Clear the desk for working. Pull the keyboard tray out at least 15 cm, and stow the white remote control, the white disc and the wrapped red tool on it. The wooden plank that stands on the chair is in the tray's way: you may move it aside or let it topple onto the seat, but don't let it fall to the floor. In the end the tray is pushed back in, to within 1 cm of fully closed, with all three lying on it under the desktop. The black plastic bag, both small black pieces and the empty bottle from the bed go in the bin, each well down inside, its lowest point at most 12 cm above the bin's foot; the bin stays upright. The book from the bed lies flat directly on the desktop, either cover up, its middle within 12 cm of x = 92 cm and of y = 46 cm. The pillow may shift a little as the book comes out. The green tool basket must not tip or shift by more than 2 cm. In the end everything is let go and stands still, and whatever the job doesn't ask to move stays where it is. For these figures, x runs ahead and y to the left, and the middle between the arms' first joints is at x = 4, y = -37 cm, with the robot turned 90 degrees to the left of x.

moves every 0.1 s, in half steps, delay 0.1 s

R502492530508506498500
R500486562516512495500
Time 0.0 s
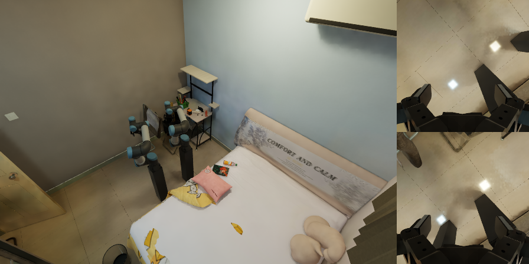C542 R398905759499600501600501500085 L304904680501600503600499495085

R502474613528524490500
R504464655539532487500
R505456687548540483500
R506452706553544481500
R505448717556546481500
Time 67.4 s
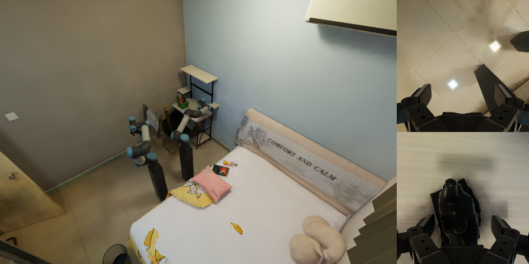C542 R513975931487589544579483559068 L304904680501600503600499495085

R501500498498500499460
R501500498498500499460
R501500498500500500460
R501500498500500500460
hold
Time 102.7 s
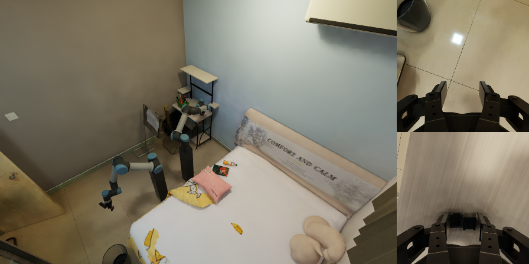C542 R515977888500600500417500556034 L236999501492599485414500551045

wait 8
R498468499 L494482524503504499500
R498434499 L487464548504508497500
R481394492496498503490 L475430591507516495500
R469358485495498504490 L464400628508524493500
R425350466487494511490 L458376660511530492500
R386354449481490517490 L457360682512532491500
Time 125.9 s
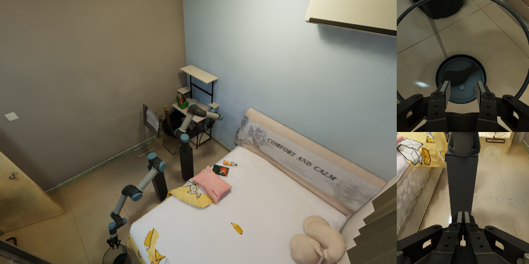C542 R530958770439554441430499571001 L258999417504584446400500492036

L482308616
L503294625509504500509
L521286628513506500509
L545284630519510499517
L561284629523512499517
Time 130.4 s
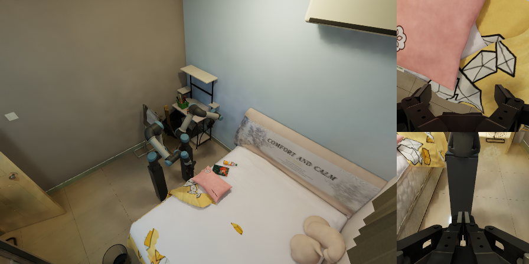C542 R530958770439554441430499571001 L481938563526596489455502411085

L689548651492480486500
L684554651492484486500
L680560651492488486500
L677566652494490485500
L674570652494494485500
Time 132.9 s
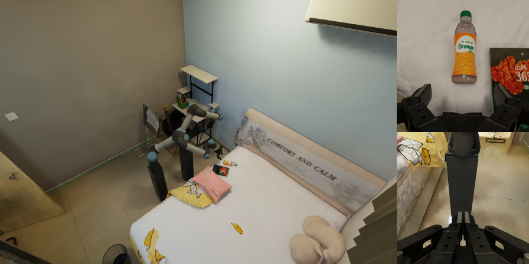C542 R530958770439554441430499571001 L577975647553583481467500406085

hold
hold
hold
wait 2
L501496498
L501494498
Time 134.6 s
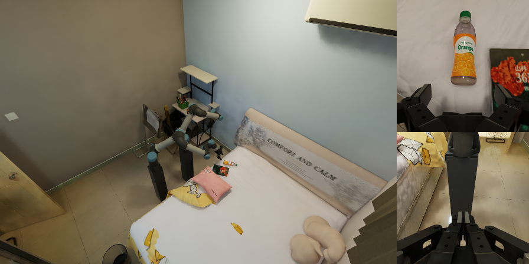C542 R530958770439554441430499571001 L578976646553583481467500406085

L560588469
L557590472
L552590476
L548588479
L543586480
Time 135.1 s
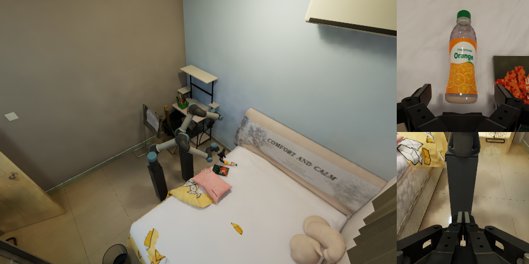C542 R530958770439554441430499571001 L587986642553583481467500406085

L539584483
L527566488
L518550492
L507536495
L502526496
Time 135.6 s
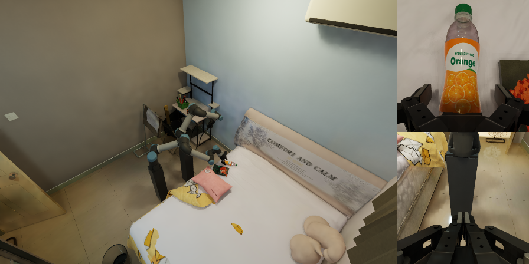C542 R530958770439554441430499571001 L593995639553582481467500406085

L499522497502502501460
L498518499502502501460
L498516499502502501460
L498512499
L498506499500500500460
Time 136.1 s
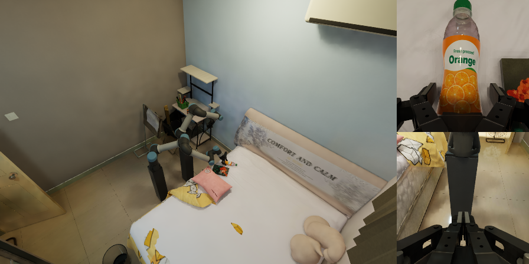C542 R530958770439554441430499571001 L593997639553583482467500406064

L500502500500500500460
L500500500500500500460
L500498500500500500460
L500498500500500500460
hold
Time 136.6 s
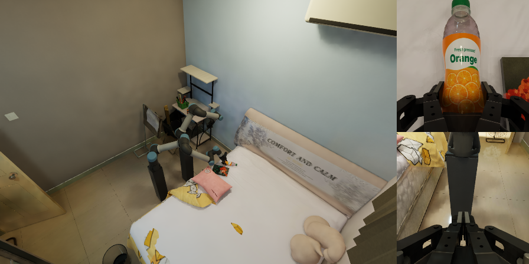C542 R530958770439554441430499571001 L593998639553583482467500406048

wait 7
L494468499
L489438499
L461394497
L433356493
L402334483
L380324473501502503490
L356334446503506504490
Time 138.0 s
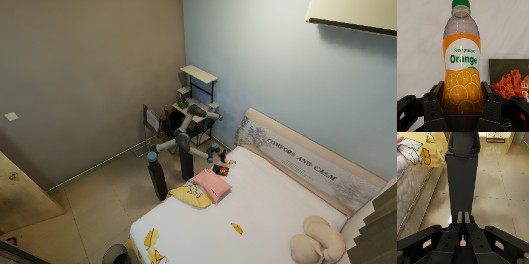C542 R530958770439554441430499571001 L586983638552583482466500406048

L338350421505508507490
L322376391508512511490
L313396370510516515490
L307412358512518516490
L304422350514518517490
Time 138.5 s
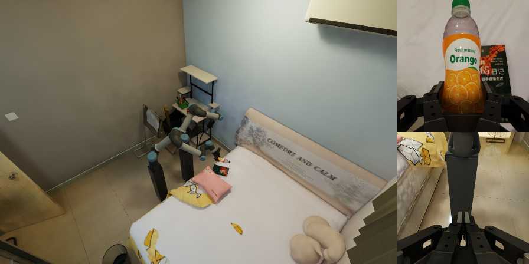C542 R530958770439554441430499571001 L562962625547586482462501408048

L302428346514520517490
L302430346514520517490
L302432346513520518490
L302434346513520518490
L300438345514524517490
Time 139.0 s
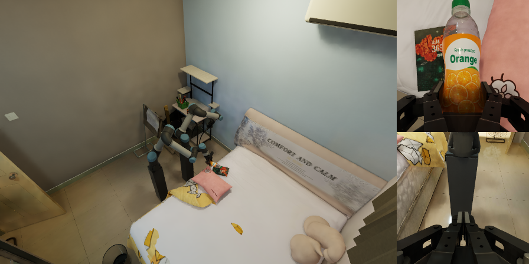C542 R530958770439554441430499571001 L533951602537591483452504412048

L299442347514528517490
L296446347515534515490
L295452349516540513490
L293458350516546513490
L293462350515552510490
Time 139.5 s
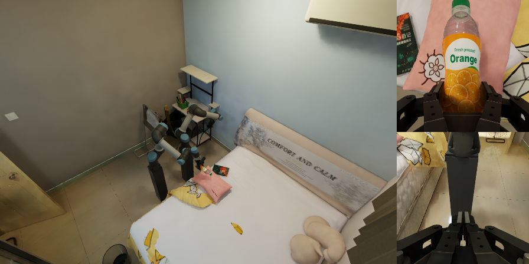C542 R530958770439554441430499571001 L503943578526595486438505421048

L290468351516560509490
L289472353516566509490
L287480356517574507490
L284484357517580507490
L283490359518588505490
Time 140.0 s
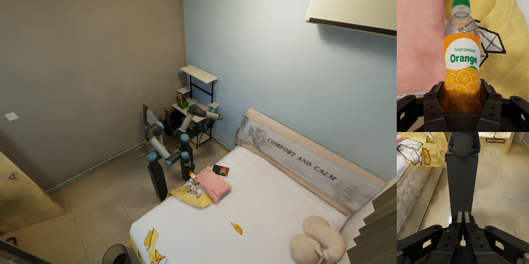C542 R530958770439554441430499571001 L472938555517598487417507445048

L282496360516592504490
L282500360516596504490
L281502362516600504490
L280506364516600504490
L279508366516602504490
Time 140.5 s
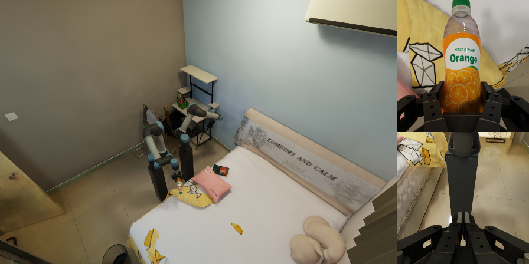C542 R530958770439554441430499571001 L439938533508599489401508491048

L277512371514600503490
L275514374514600503490
L272520380512598502490
L270524383511596501490
R513504473497506510499 L268532391511594501490
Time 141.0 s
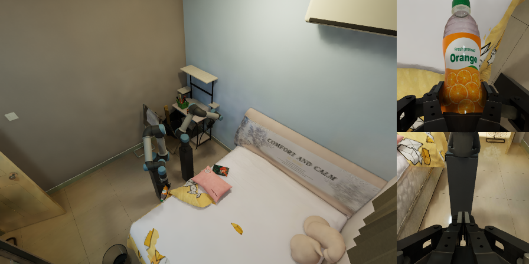C542 R530958770439554441430499571001 L406940513502600495410504542049

R526510444493512517499 L265536396509592500490
R547516393489522528499 L263544404509590500490
R565524353485530540499 L260548410506588501490
R576528323485536544499 L258556418504584500490
R582532303486538547499 L257560424502580501490
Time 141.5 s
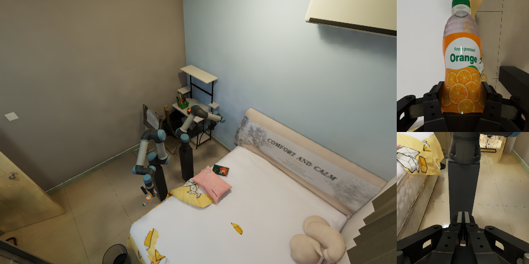C542 R535959760430545444436495577001 L371946498501600499439501580049

R585534291488540546499 L256566433502578501490
R583534286492540544499 L255570439502574501490
R581536282498540538499 L253574443500574500490
R580536279502540533499 L255576444500572500490
R576538277508538527499 L260584439498570499490
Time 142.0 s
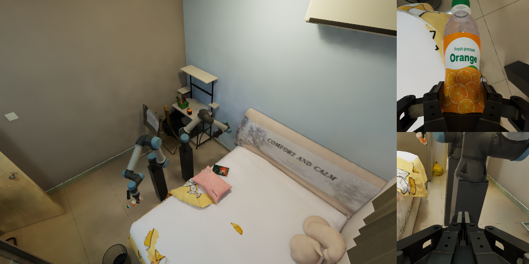C542 R548964729412525459455488588001 L335956488501600501476500597049

R573538275510538524499 L264592432496570498490
R568540275514534517499 L278606418495566497490
R565540273514532512499 L290618405492564493490
R560542273514530503499 L312628393490558492490
R559544272514528499499 L332636383488552489490
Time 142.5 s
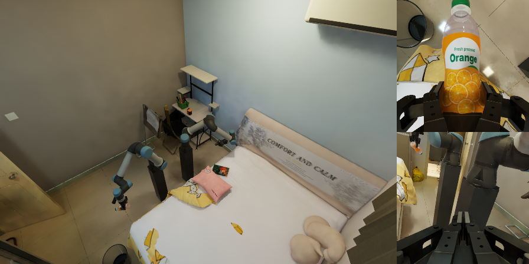C542 R559969696404517477474479594001 L301970477502600499511501599049

R554544272512530491499 L358646372484544487490
R552544271509534484499 L379652363483540486490
R547542268503538474499 L402658355481534485490
R544540269497540469499 L416664349479530484490
R544534266488542459499 L430666345477526483490
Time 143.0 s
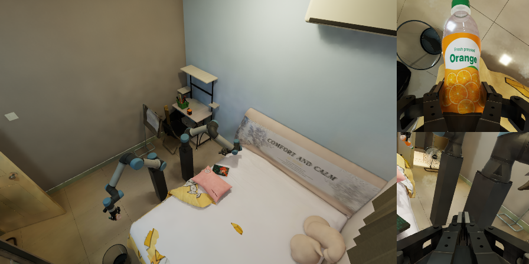C542 R568975662403523495489475596001 L280991458508599490534507594049

R542528265480540453499 L438668343477524483490
R543518268470536447499 L444666344476522485490
R543508271462532445499 L448664346476522485490
R539500300461526451499 L455642366480518487490
R534492329462522457499 L464620387483516489490
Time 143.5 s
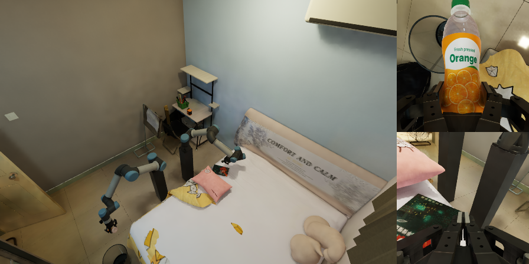C542 R575978628412547509503487599001 L270999435514596477547514587049

R522490380473514469499 L477584421489510492490
R514492424481510481499 L487554449491506495490
R508494456490504490499 L496530470495502497490
R504494477494502494499 L500516484
R502496488 L500508491
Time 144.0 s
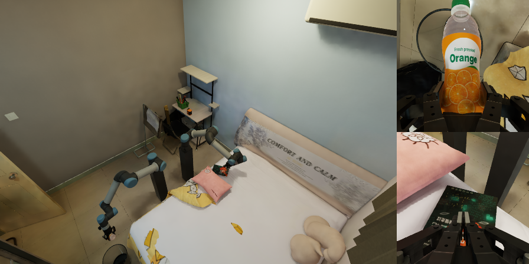C542 R578978611421561508510499600001 L266999424517594471552517584049

R502496492 L501506494
R500498496 L502504496
L502502496
hold
hold
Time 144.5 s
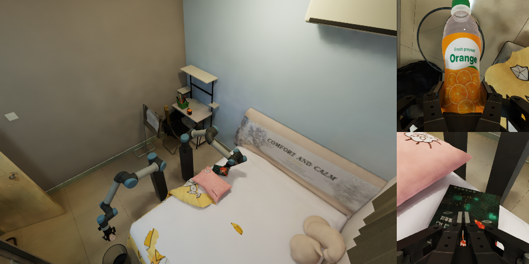C542 R579977610422562508510500600001 L266999423517594470552517584049

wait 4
L497530494493500496490
L493562483484500491490
L490614467468502483490
L484656455459502475490
L491678450452502471490
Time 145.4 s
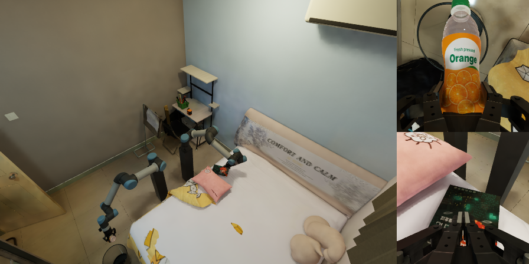C542 R578977610422562508510500600001 L266999420520591465553520583049

L500688450450500470490
L512680457453500474490
L523672462456500476490
L522646469467500482490
L518624476475500487490
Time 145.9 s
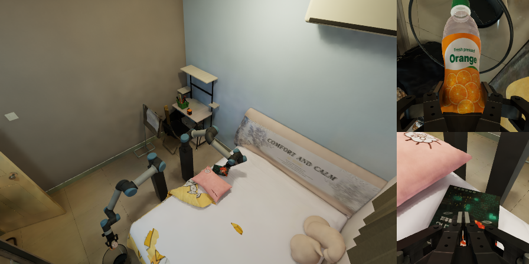C542 R578977610422561508510500600001 L267999412532576444557532576049

L511604481484500491490
L502590483491500495490
L500564488
L498542495
L499524497499502497527
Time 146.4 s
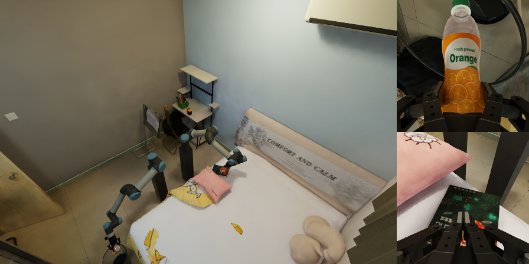C542 R578977610422561508510500600001 L268999409535570438558536573049

L500514500501502498527
L500508500501500498527
L502504501501500498527
L502504501500500500524
L502502501500500500509
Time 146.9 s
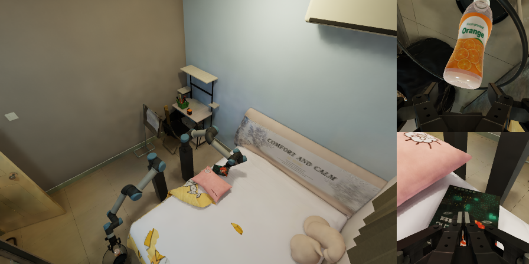C542 R578977610422561508510500600001 L268999409536570438558536573072

hold
hold
hold
hold
hold
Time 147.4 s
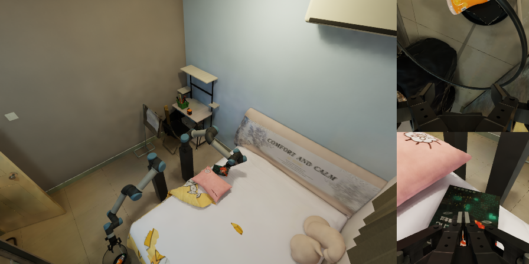C542 R578977610422561508510500600001 L269999409536570438558536573076

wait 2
L498496499
L496496498
L496494498
L496494498
L496494498
L496496498
hold
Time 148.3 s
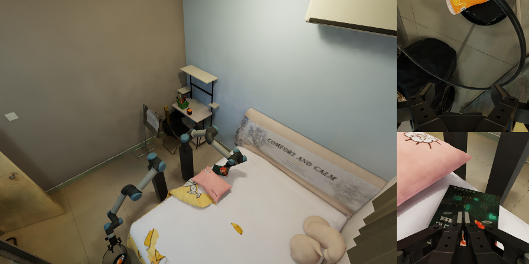C542 R578977610422561508510500600001 L269999409536570438558536573076

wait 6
L501504503
L501504503
L501504503
R478510486 L498480508505500503500
R457522474 L494456515511500506500
R430536457500496500499 L488416521523500512500
R409544446 L482380524531500519500
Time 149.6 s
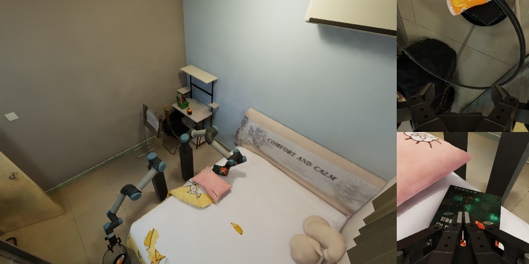C542 R577979609421561508510500600001 L268999409535571439558535574076

R396548436 L481354522545500527500
R387550431500494500499 L482336520554500534500
R391550436 L487332516564500542500
R397548439 L489332512569500545500
R423548453 L492354510562500541500
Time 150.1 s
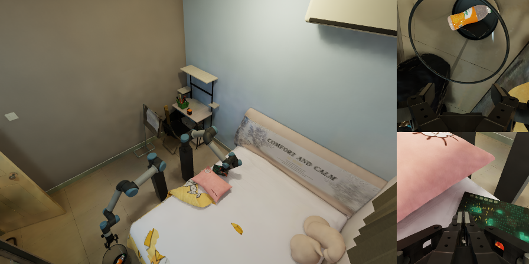C542 R562987600421561506507499600001 L265999413523588458554524580076

R445550468 L494374506555500537500
R468544480 L498410504538500526500
R482538488 L500438500523500517500
R488534493 L500460496513500509500
R491530495 L501474494506500506500
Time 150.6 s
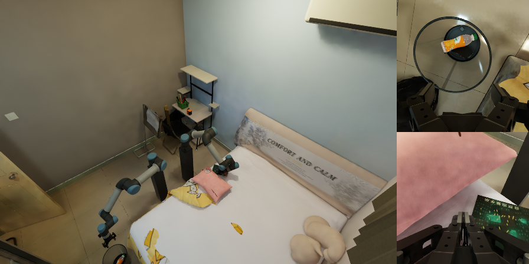C542 R554994596421561505506500600001 L264999414508598482551511585076

R493522496 L501482494
R495514497 L501484494
R495508497 L501488494
R495504497 L501490494
R495504497 L500494496
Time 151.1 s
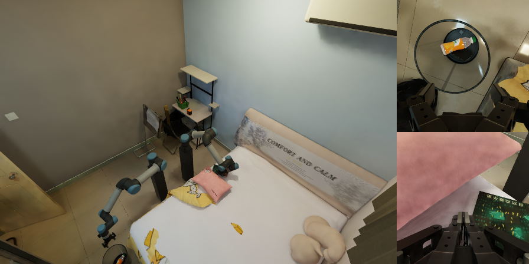C542 R554997596421561505506500600001 L264999414506599485551510585076

R496502498
R496502498
hold
L501504503
L501504503
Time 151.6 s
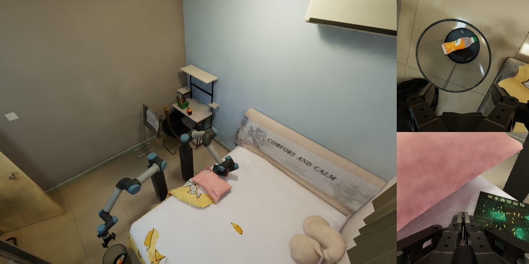C542 R554997595421561505506500600001 L264999413506599484551511585076

L499504502
L499504502
L501504503
L501504503
R500502500 L501504503
R500506500 L501504503
R500506500
R500506500
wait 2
R500504500
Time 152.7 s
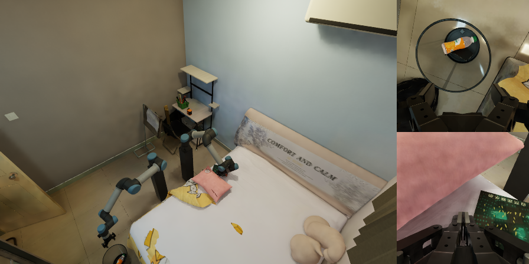C542 R554998595421561505506500600001 L264999413506599484551511585076

R500506500
R500506500
R500504500
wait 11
R501478503
R501456503
R519446519
R537440536
R561450556498502499499
R579462573498504499499
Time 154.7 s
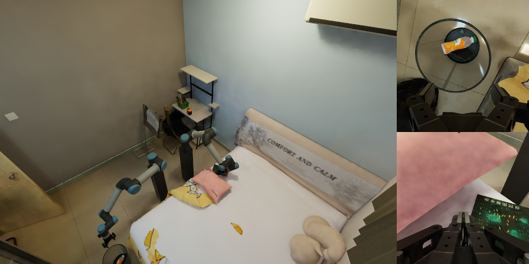C542 R555994597421561506507499600001 L264999413506599484551511585076

R587476579
R590486581498506499499
R570506563
R552522547
R532530529
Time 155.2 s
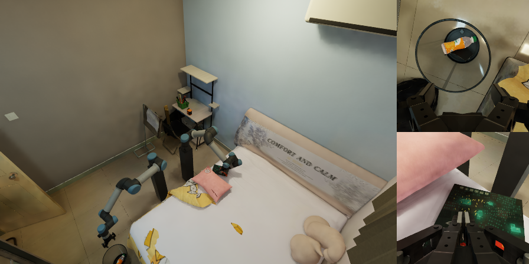C542 R566991608421561507509500600001 L264999413506599484551511585076

R520534518
R510530510
R508528507
R507518504
R505512503
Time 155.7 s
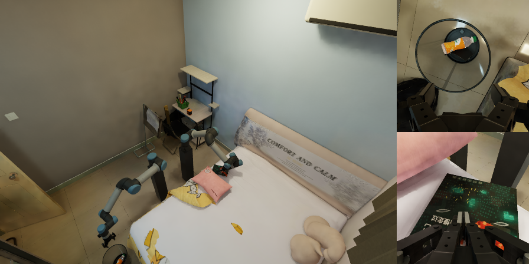C542 R569996610421561508510500600001 L264999413506599484551511585076

R505508503
R505506503
R505506503
R505506503
R505506503
R505506503
R505506503
R505506503
R505506503
R505506503
R505506503
R508506507
R512506511
R514506517
R516506520
R517506523
R518508526
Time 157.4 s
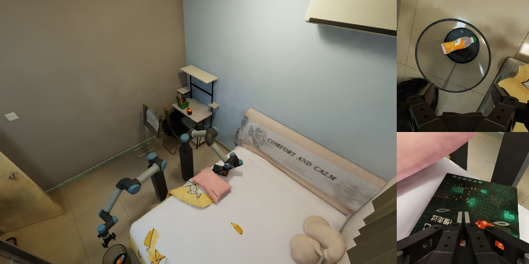C542 R569996611421561507509501600001 L264999413506599484551511585076

R517508527
R517508527
R516508529
R516508529
R516508529
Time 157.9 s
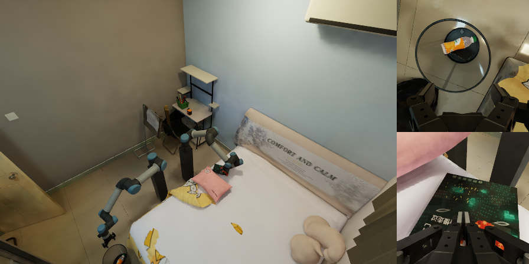C542 R571997613421561507509501600001 L264999413506599484551511585076

R515508531
R517508532
R517508532
R517508532
R515508531
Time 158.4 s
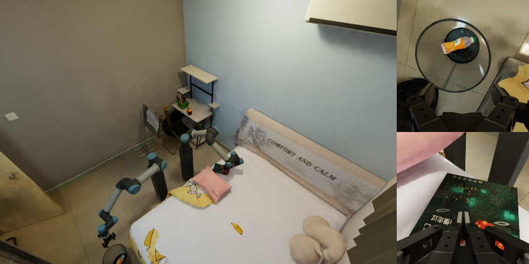C542 R573997616421561507509501600001 L264999413506599484551511585076

R515508531
R515508531
R515508531
R516508529
R516508529
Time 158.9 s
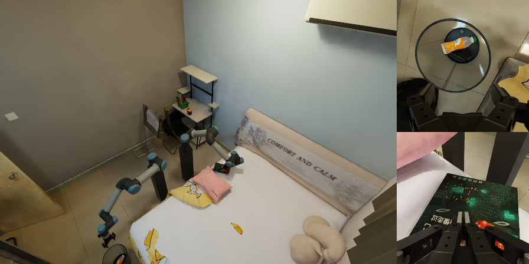C542 R574997619421561507509501600001 L264999413506599484551511585076

R516508529
R517508532
R517508532
R517508532
R517508532
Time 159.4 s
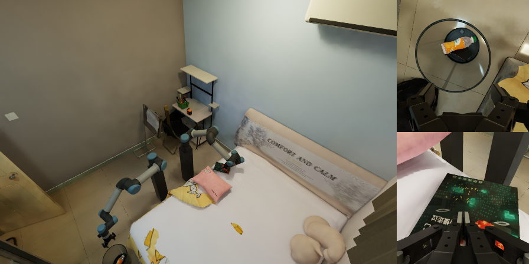C542 R576997621421561507509501600001 L264999413506599484551511585076

R515508531
R515508531
R515508531
R515508531
R515508531
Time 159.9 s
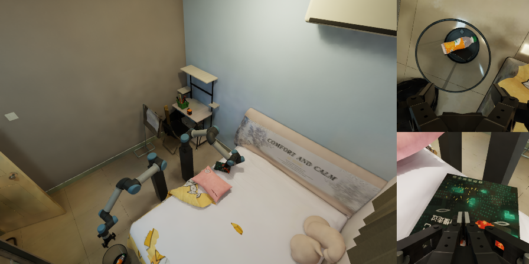C542 R578997624421561507509501600001 L264999413506599484551511585076

R517508532
R517508532
R517508532
R515508531
R515508531
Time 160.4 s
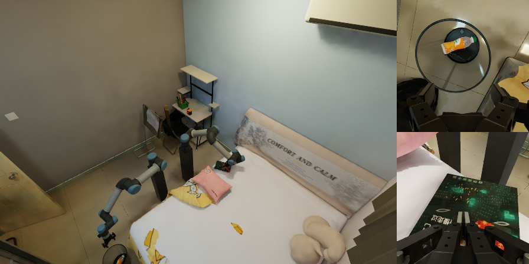C542 R579997627421561507509501600001 L264999413506599484551511585076

R515508531
R515508531
R517508532
R518508530
R516508529
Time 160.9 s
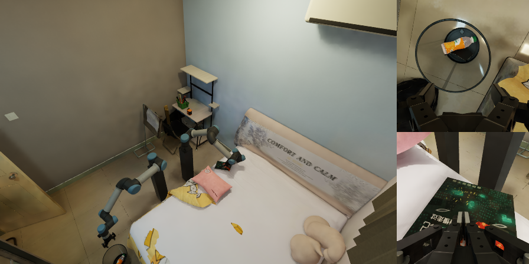C542 R581997630421561507509501600001 L264999413506599484551511585076

R516508529
R516508529
R516508529
R516508529
R517508527
